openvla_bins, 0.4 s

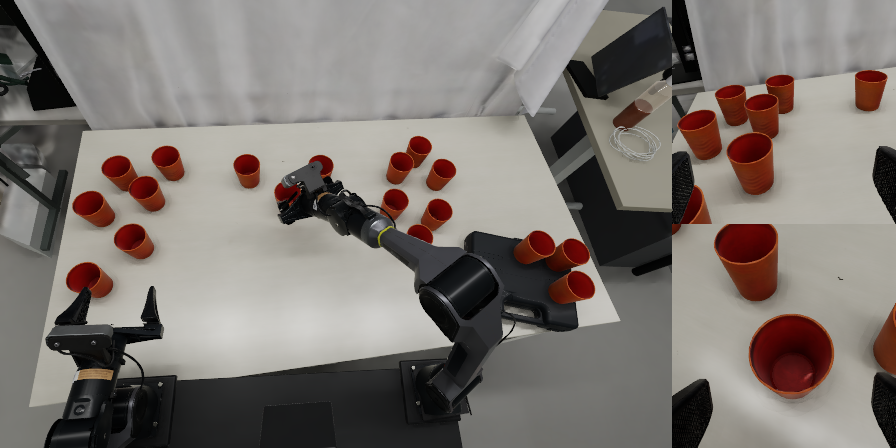R -89 -66 846, -50 -21 84, 79 -50 35, 89. L -385 127 633, -11 -79 60, 98 2 21, 100. Camera 865, 11 -43 -90

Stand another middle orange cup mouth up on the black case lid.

110 120 159 128 128 128 229 128 128 128 128 128 128 255
